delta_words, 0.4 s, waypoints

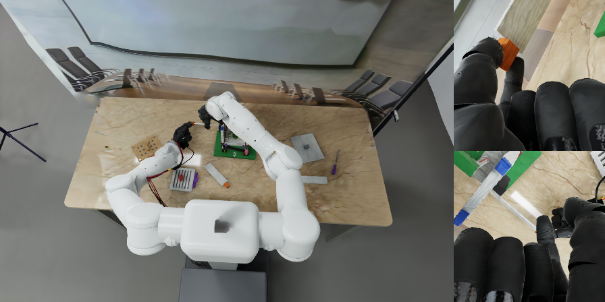R -99 1048 689, -33 85 -42, 14 -39 -91, 24, tips 8 -129 187, 11 -163 188, -3 -130 114, 11 -124 105, 25 -126 96. L -197 1180 794, 57 -51 64, 7 81 58, 15, tips -9 144 198, -11 157 185, -25 138 99, -4 131 97, 12 130 94. Camera 1308, -1 88 47, 100 1 0

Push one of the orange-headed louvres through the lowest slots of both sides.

R right 0 tipaway 0 open 3t500500500i500500500l500500500 L right 12 near 2 tipaway 0 close 15t500500500i500500500
